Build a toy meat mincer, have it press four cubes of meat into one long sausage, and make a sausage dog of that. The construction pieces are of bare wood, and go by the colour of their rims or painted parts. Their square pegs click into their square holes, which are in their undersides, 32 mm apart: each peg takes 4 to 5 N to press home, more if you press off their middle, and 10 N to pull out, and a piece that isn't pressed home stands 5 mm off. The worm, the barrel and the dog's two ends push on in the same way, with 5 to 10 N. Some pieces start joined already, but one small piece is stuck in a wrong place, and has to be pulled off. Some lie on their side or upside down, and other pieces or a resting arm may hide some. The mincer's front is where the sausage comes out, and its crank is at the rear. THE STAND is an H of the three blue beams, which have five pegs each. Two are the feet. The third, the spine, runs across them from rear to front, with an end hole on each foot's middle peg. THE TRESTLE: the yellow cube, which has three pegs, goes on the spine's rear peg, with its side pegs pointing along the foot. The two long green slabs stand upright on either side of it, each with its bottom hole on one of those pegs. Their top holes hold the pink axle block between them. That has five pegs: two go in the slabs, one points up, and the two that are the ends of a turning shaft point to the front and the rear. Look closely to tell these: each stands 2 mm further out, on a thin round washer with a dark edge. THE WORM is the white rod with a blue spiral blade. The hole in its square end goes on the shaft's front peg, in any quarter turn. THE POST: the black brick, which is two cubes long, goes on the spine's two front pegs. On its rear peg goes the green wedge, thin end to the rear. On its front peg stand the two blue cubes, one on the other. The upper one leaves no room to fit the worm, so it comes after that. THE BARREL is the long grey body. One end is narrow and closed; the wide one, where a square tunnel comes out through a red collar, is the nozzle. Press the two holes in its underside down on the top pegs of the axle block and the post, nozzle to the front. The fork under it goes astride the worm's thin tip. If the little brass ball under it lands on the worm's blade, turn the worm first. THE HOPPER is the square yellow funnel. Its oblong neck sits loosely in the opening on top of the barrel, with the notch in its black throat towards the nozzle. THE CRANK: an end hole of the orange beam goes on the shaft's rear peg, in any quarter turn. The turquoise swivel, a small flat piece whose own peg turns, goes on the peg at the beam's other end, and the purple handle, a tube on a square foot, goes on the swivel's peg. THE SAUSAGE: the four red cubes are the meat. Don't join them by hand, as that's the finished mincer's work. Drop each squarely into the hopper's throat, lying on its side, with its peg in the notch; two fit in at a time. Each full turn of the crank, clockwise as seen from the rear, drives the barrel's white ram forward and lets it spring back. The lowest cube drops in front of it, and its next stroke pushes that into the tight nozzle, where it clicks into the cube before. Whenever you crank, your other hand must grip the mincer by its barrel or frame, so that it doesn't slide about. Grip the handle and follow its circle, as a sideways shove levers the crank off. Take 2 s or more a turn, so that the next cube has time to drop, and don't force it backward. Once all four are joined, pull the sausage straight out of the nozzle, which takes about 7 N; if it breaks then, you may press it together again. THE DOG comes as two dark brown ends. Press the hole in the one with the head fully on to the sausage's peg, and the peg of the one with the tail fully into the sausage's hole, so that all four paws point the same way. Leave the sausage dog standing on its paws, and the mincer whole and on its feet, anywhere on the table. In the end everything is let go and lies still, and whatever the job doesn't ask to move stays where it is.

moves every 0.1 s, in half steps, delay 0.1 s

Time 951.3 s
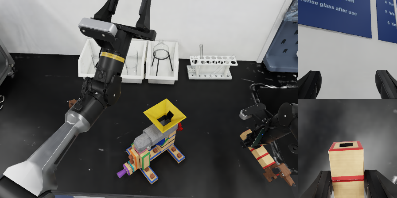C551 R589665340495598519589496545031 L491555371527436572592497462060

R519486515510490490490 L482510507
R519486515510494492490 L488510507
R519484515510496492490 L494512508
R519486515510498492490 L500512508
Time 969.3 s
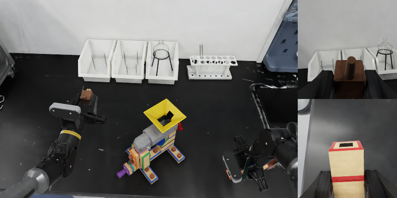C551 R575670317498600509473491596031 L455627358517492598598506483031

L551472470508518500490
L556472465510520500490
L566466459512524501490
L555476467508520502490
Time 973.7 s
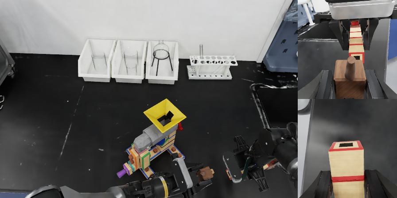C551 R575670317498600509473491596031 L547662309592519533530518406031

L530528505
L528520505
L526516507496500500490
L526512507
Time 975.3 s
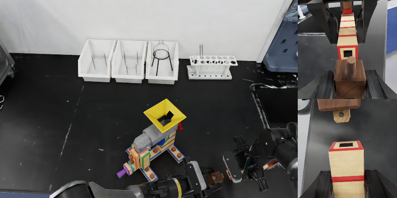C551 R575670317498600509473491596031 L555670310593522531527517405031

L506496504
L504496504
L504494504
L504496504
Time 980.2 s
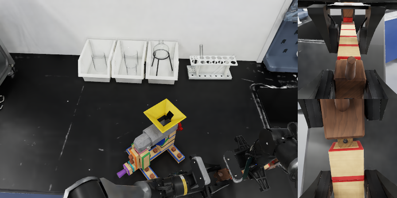C551 R576670317499600509473491596031 L561669312595515527526509404031

L500506502
L500508502
L500506502
L502504502
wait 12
L498502498
L496502498
L496506500
L498512500
L498512498
L500512496498500500490
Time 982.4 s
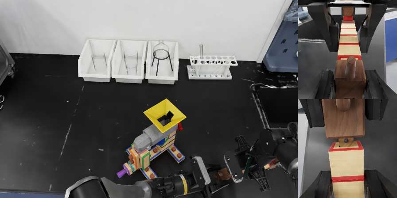C551 R575670317498600509473491596031 L561670312595515527526509404032

L500502492
L501500488
L500496490
L498492494
R504498502 L496490498502500502490
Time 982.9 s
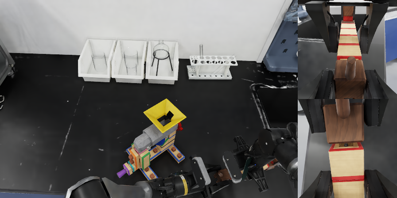C551 R575670316498600508473491596031 L562670312595515527526509404032

R504498502 L494488500
R504498502 L494490504
R504498502 L494492504
R504498502 L494496506500500498490
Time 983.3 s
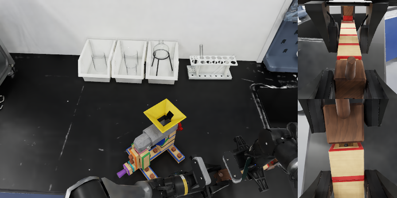C551 R575670316498600508473491596031 L562670312595516527525509404032

R504498502 L494498506498500498490
R504498502 L496502504
R504500502 L496504504
R504500502 L496504500
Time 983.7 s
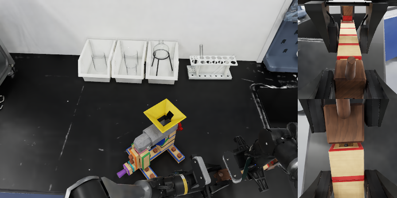C551 R575670316498600508473491596031 L562670312595515526525509404032

L496504496502498500490
L498502494
L498500492
L496498492
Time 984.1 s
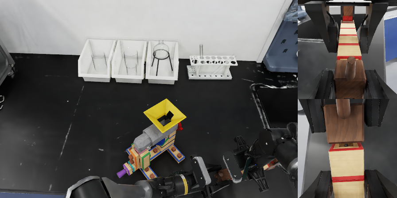C551 R575670316498600508473491596031 L562670312595515527525509404032

L496494494
L494494496498500500490
L494492498496500498490
L494492500
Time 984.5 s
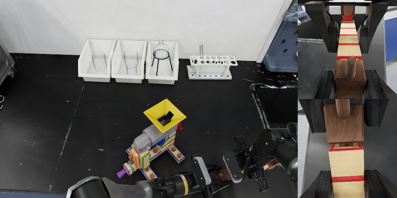C551 R575670316498600508473491596031 L562670312595515527526509404032

L492494502498500500490
L492496502502500500490
L492498504
L494498502
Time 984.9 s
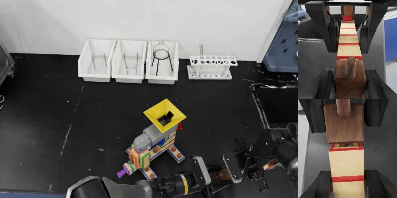C551 R575670316498600508473491596031 L562670312595515526525509404032

L494500502504498500490
L494500500
L494500498500498500490
L496498498
L496496498
L496498498
L496498498
L496498498
L496498498
L496498498
L496498498
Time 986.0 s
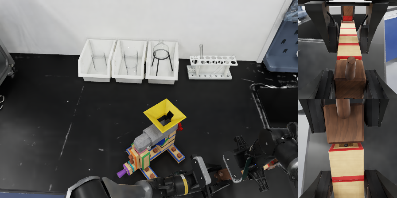C551 R575670317498600509473491596031 L562670312595515527526509404032

L496498498
L496498498
L496498498
hold
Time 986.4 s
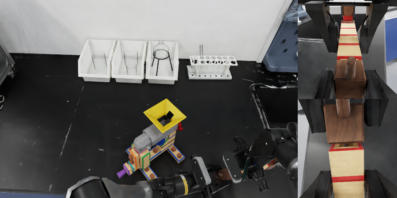C551 R575670316498600509472491596031 L562670312595515527526509404032

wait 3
L504498500502502498490
L508496502
L516492503504502494490
L524490505506502490490
L530486507507502488490
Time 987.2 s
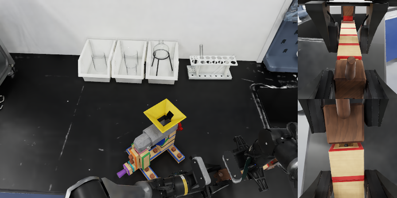C551 R575670317499600509473491596031 L562670312595515527526509404032

L534482506507502486490
R494500498 L534480508507502486490
R488500495 L536476508507502484490
R488502495 L536474508507502484490
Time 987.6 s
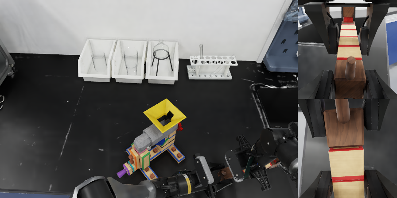C551 R578670318501599510473490596031 L566670314596511527526510404032

R488502493 L538472506507502482490
R482502491496498506490 L540470506507502482490
R475502489494498508490 L540466506509502482490
R469502487494498510490 L540462506509502480490
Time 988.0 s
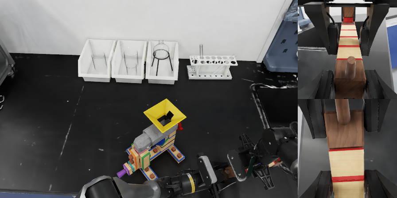C551 R581670319504599512473489596031 L569671315596506527526511404032

R463504484492498510490 L542460504509502480490
R457506480493498512490 L538462502507502482490
R451506478491498514490 L534460500507502484490
R447508476489498515490 L522462497505502488490
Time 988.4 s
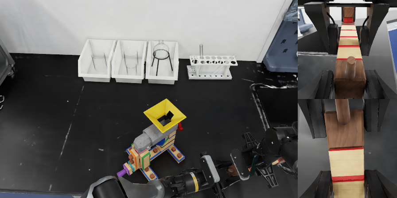C551 R584669320507599514473488595031 L572671316596503527527512404032

R445508475489496517490 L514466493502502490490
R443508475489498517490 L502470492500502496490
R443508475489498517490 L492476490498502500490
R445508475489498517490 L483480489496500504490
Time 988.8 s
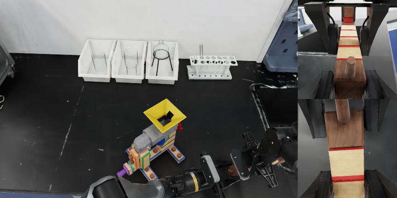C551 R582669320505599514472488595031 L570670316596504528527512404032

R453506476491498514490 L481484489494502506490
R459506480491498512490 L488486491496502504490
R467506484492500510490 L490488490496502502490
R473504487494500508490 L490492490496502502490
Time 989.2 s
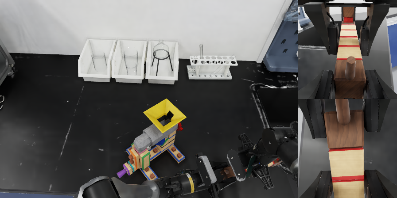C551 R579670318501599511472490596031 L567670314596509528527511404032

R477504487494500506490 L490494492496502504490
R484504491496500504490 L492496492
R488504493 L496496494
R490504492 L494498494498502502490
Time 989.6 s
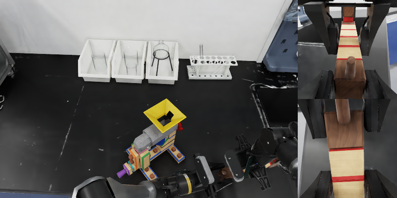C551 R576670317499599510472490596031 L564670313595512528527510404032

R494504494 L490500494496502504490
R496504494 L490502494496502504490
R500504496 L494502496
R502502498 L498502496
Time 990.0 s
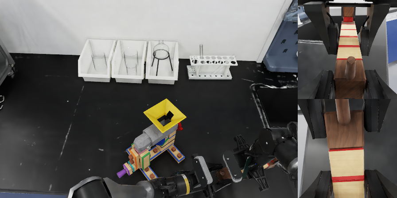C551 R575670317498600509472491596031 L563670313595514528527509404032

R504502498
R504502498
R506502498
R506502500
R506502500
R504502500
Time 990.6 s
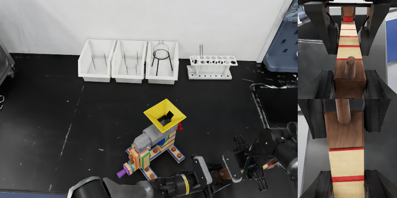C551 R575670317498600509472491596031 L563670312595514527526509404032

R504502500
R506502500
R506502500
R506502500
R506502500
R506500500
R504496502
R502494500502500500490 L500500500500500500525
R502492500 L500500500500500500525
